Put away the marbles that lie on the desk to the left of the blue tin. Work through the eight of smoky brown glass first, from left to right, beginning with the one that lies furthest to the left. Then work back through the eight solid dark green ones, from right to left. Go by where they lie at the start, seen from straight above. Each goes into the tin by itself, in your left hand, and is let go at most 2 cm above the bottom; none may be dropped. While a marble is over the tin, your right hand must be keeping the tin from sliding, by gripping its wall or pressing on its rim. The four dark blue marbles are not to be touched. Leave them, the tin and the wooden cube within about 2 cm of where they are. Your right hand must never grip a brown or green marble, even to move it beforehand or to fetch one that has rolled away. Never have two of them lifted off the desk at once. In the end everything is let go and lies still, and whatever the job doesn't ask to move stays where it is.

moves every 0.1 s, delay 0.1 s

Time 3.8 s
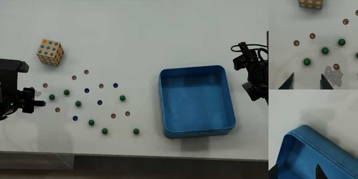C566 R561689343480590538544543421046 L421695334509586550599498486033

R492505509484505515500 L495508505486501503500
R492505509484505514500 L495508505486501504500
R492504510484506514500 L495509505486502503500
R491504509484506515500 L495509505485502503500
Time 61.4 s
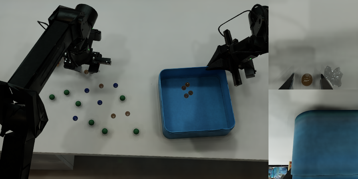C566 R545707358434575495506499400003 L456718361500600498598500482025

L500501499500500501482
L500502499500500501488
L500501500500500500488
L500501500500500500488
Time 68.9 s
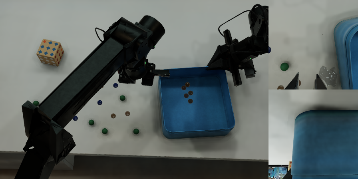C566 R545707358434575495506499400003 L495702344508600506598494483021

L466511506496501504500
L466510506497501504500
L467511506497502504500
L471510506498502503500
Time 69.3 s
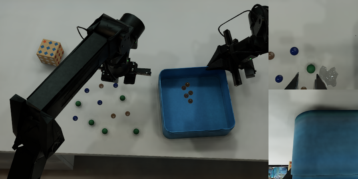C566 R545707358434575495506499400003 L482706347503600501599497483021

L478508504498501502500
L482507503
L485506502499501501500
L486506503
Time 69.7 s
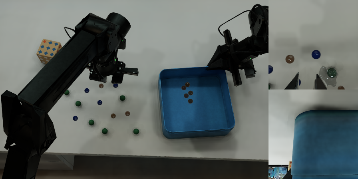C566 R545707358434575495506499400003 L474709348501600499599499483021

L488505502
L490505501
L492504501
L492504502499501501500
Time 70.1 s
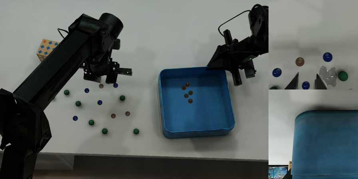C566 R545707358434575495506499400003 L471710349500600499599499483021

L491504501
L491504500
L494504499
L497502500
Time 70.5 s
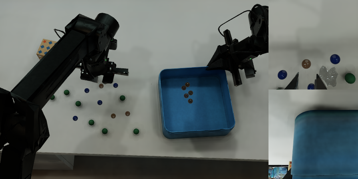C566 R545707358434575495506499400003 L468711349500600498598500483021

hold
hold
L498501499
L498501499
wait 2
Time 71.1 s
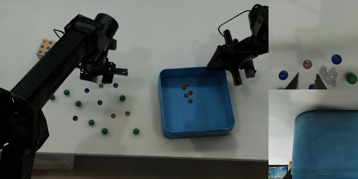C566 R545707358434575495506499400003 L468712349500600498598500482021

hold
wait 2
L500505500500500501512
L500509500500500501512
L500511501500500500507
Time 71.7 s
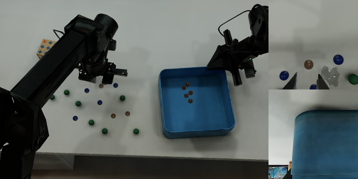C566 R545707358434575495506499400003 L467712349499600498598501482028

L501511501
L501511501
L501511501
L501510501
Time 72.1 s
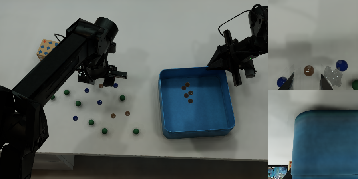C566 R545707358434575495506499400003 L467716349499600498598501482032

L501510501
L501508500
L501506500
L501504500
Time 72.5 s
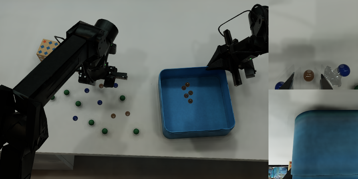C566 R545707358434575495506499400003 L467717349499600499598501482032

L501504500
L501504500
L501504500
L501503500
hold
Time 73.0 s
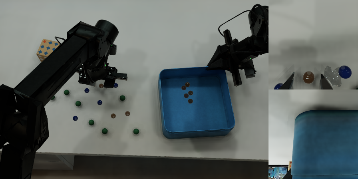C566 R545707358434575495506499400003 L467718349499600498598501482032

hold
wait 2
L501500500500500500468
L500500500500500500468
L500500500500500500482
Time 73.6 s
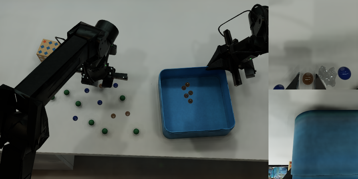C566 R545707358434575495506499400003 L467718349499600498598500482016

L500500500500500500488
L500500500500500500488
L500500500500500500488
L503487499
L507474498
L517463495502500499490
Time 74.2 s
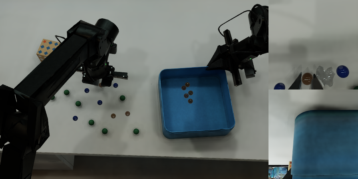C566 R545707358434575495506499400003 L468716350500600499598500482013

L524461491503500499490
L528465490504499499490
L528469492505499499490
L528477492505499499490
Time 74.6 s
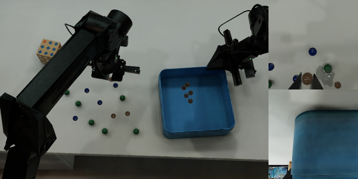C566 R545707358434575495506499400003 L478703348502600503598499481013

L529483492505499499490
L532491492505498500490
L533496493506498500490
L533500493506498499490
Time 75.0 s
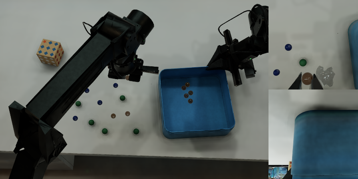C566 R545707358434575495506499400003 L490697345504599510598498480013

L534499495507498498490
L534499497507498498490
L535499496507499499490
L534502495506499499490
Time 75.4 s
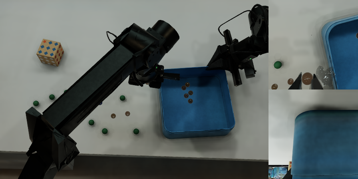C566 R545707358434575495506499400003 L504697342507598517598497480013

L533505494506498499490
L530512494505498499490
L528516496505498499490
L525521499505498499490
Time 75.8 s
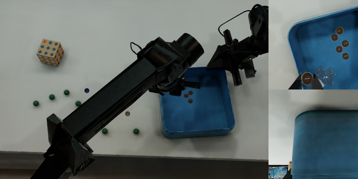C566 R545707358434575495506499400003 L516701339508597522598496480013

L520521500504498500490
L514516501503499500490
L510514501
L508510502503499499490
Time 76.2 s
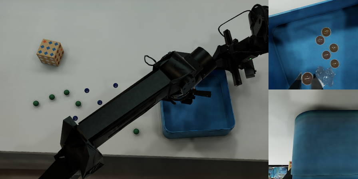C566 R545707358434575495506499400003 L523709338508597524598497480013

L508511502
L507508501
L506504502
L505505501
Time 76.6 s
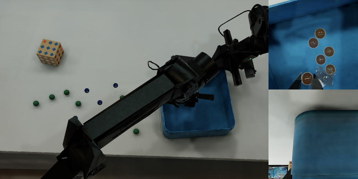C566 R545707358434575495506499400003 L525713338509596525598496480013

L504506502
L505505501
L505504502
L503502502
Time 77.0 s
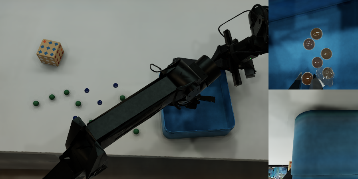C566 R545707358434575495506499400003 L527716337509596525598496480013

L501500502
L500498502
L500499502
L500499502
L500498502
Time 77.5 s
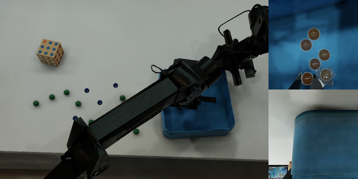C566 R545707358434575495506499400003 L527717337509596526598496480013

L500498501
hold
hold
hold
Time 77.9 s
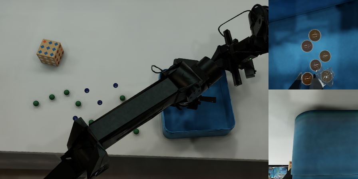C566 R545707358434575495506499400003 L527717338508596527598497481013

hold
L500499500500500500514
L500499500500500500508
L500499500500500500505
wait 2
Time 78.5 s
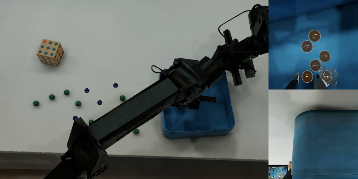C566 R545707358434575495506499400003 L527716338508596527598497481021

hold
hold
L496488499
L493476499
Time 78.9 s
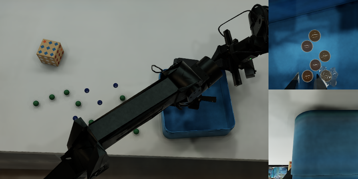C566 R545707358434575495506499400003 L527716338508596527598497481021

L485465497498500501500
L477460496
L470470493495500502500
L469480493494500501500
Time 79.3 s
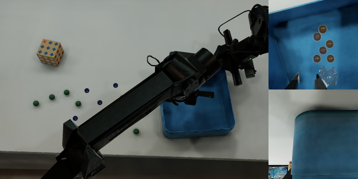C566 R545707358434575495506499400003 L522703336507596526598498482021

L468493491492501502500
L468500491492501502500
L469504492493501501500
L469506492493501500500
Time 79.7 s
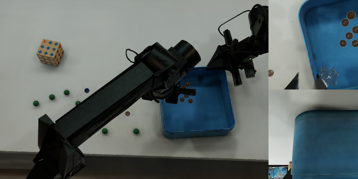C566 R545707358434575495506499400003 L509700333503598517599500483021

L470508493493501500500
L470508493493501501500
L470509492493502501500
L470510491493502501500
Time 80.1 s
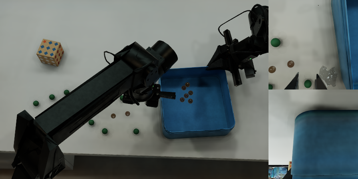C566 R545707358434575495506499400003 L496703330500600509599501483021

L471511492494501500500
L475511493495501500500
L482509495496501499500
L487509496497501499500
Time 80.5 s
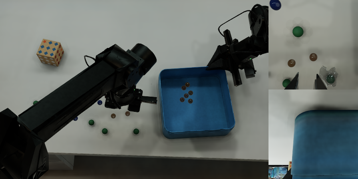C566 R545707358434575495506499400003 L485706327498600502599502483021

L489509497
L490508497
L492506497
L494505497
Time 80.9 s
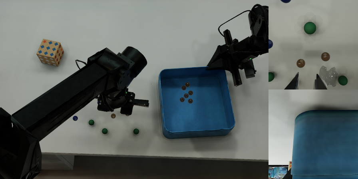C566 R545707358434575495506499400003 L481709326498600501598502483021

L494505498498501499500
L494505498
L494505497
L494505497
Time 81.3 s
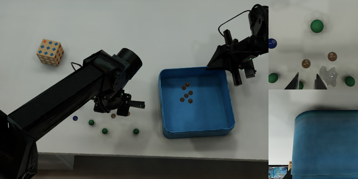C566 R545707358434575495506499400003 L478711326498600500598502482021

L498503498
L500502499
hold
L500501498
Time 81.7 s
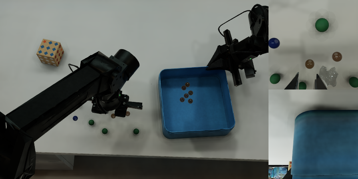C566 R545707358434575495506499400003 L477711326498600500598502482021

L500501498
hold
hold
hold
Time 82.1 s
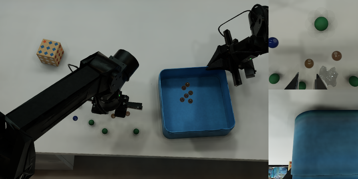C566 R545707358434575495506499400003 L477712325499600499598501482021

hold
L500506500500500500512
L501510501500500500512
L501512501500500500507
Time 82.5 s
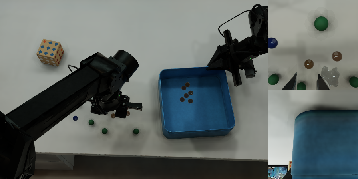C566 R545707358434575495506499400003 L477712325499600499598501482028

L501512501
L500512500
L500511500
L500511500
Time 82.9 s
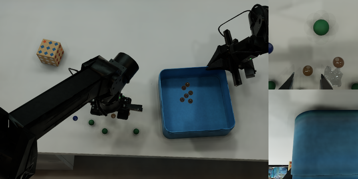C566 R545707358434575495506499400003 L477715326499600500598500482032

L500511500
L500508500
L500505500
L500504499
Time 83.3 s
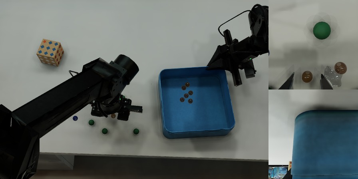C566 R545707358434575495506499400003 L477718326500600500598500482032

L500503499
L499503499
L499503499
L500503500
L500502500
hold
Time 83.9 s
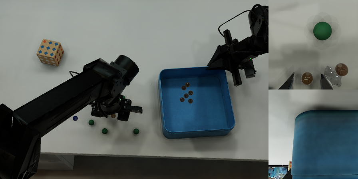C566 R545707358434575495506499400003 L477719325499600499598501482032

hold
hold
L500499500500500500468
L500499500500500500468
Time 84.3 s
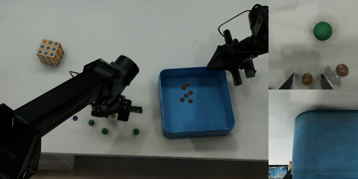C566 R545707358434575495506499400003 L477719325499600499598501482025

L500500500500500500482
L500500500500500500488
L500500500500500500488
L500500500500500500488
L503487500
L506474501
